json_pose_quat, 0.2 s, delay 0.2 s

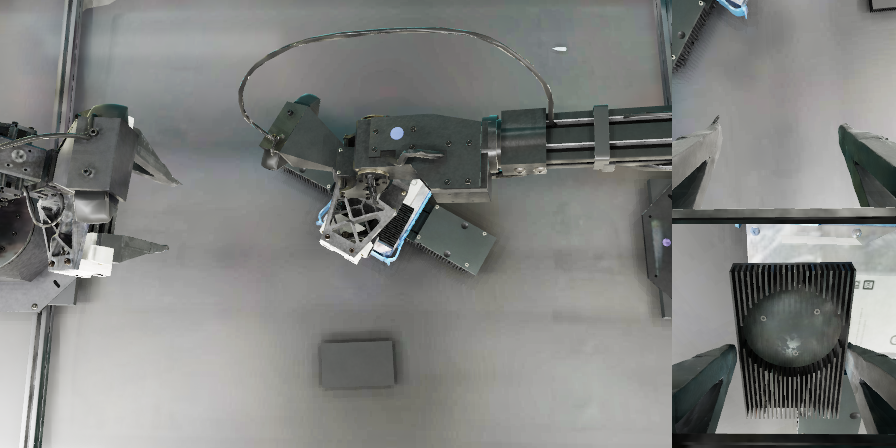R 22 -10 98, 0 0 -100, 88 -48 0, 55. L -14 204 216, -3 -58 -81, -100 5 0, 62. Camera -158 2 784, 23 4 -97, 2 -100 -4
{"right": {"position": [0.022, -0.010, 0.098], "rotation": [0.002, 0.861, 0.509, 0.000], "gripper": 0.055}, "left": {"position": [-0.014, 0.204, 0.216], "rotation": [0.221, 0.658, -0.688, 0.209], "gripper": 0.062}}

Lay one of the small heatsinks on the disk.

{"right": {"position": [0.028, -0.016, 0.060], "rotation": [0.014, 0.868, 0.497, -0.012], "gripper": 0.014}, "left": {"gripper": 0.064}}
